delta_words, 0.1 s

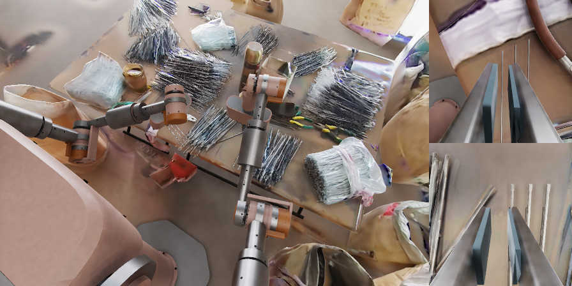R 123 779 517, 9 98 18, 89 1 -46, 12. L -172 784 547, -23 93 30, 78 0 62, 7. Camera 837, 0 86 50, 100 0 0

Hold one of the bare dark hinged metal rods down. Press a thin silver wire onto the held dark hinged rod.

R right 2 down 15 near 3 tipnear 1 open 1 L left 2 down 13 near 1 tipaway 0 close 1
